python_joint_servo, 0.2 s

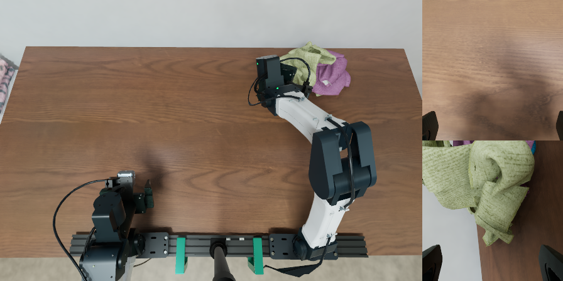R joints 15 120 83 -10 43 111, 529 -228 123, 66 -53 -54, -57 12 -81, 75. L joints 0 1 10 -49 -2 0, 174 261 85, 76 5 -65, 5 -100 -3, 92. Camera 65 34 792, 34 -1 -94, 1 -100 1
right.servo_j([0.265, 2.087, 1.441, -0.174, 0.746, 1.939])
right.gripper.move(0.075)
left.servo_j([0.004, 0.016, 0.176, -0.860, -0.031, -0.001])
left.gripper.move(0.092)

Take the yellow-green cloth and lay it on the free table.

right.servo_j([0.258, 2.096, 1.456, -0.186, 0.734, 1.944])
right.gripper.move(0.076)
